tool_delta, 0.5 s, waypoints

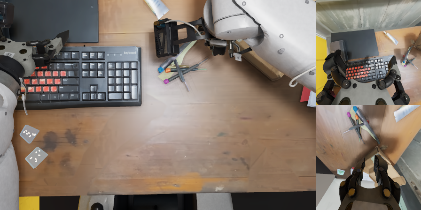R 107 711 154, -2 100 0, -10 0 99, 25. L -245 651 162, 15 61 78, 99 -3 -17, 121. Camera 858, -1 100 1, 100 1 0

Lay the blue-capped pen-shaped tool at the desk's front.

R552501549500498431499
